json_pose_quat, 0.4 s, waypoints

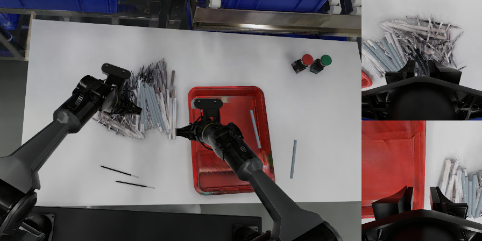R 315 -123 84, 29 12 -95, -13 99 8, 26. L 360 115 85, 17 -12 -98, 25 97 -7, 23. Camera 149 23 863, 23 -12 -97, 7 -99 14
{"right": {"position": [0.315, -0.123, 0.084], "rotation": [0.151, -0.059, 0.985, 0.052], "gripper": 0.026}, "left": {"position": [0.360, 0.115, 0.085], "rotation": [0.093, 0.124, 0.987, -0.047], "gripper": 0.023}}

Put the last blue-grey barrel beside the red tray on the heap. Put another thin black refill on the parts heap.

{"right": {"position": [0.284, -0.246, 0.084], "rotation": [0.161, -0.145, 0.976, 0.036], "gripper": 0.040}, "left": {"position": [0.320, 0.112, 0.080], "rotation": [0.074, 0.407, 0.909, -0.048], "gripper": 0.024}}
